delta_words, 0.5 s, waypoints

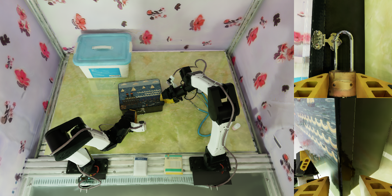R 92 881 485, -78 60 -17, 59 80 12, 34. L -69 906 407, 39 41 82, 8 88 -48, 29. Camera 960, 0 87 49, 100 0 0

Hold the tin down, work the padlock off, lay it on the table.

R left 4 down 20 near 18 tipnear 3 ccw 1 tipright 3 close 1 L right 22 up 22 near 6 tipaway 2 cw 3 tipright 3 close 29
